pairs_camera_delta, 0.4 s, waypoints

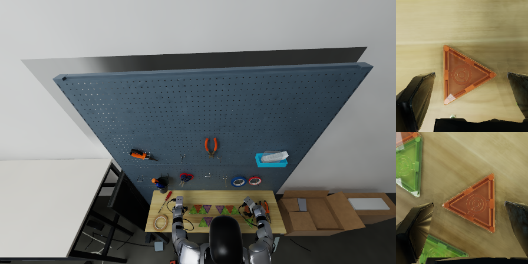R 367 572 1104, -22 40 89, 81 -44 39, 74. L -126 572 1128, 5 30 95, 100 0 -5, 74. Camera 1237, -4 -69 -73

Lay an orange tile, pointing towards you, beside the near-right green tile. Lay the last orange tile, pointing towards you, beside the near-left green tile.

R: position x=+2 y=+12 z=+10 rotation rx=+0.3 ry=-0.6 rz=-0.8 grip=+1 | L: position x=+0 y=+12 z=+12 rotation rx=+0.3 ry=-0.4 rz=-0.3 grip=+1
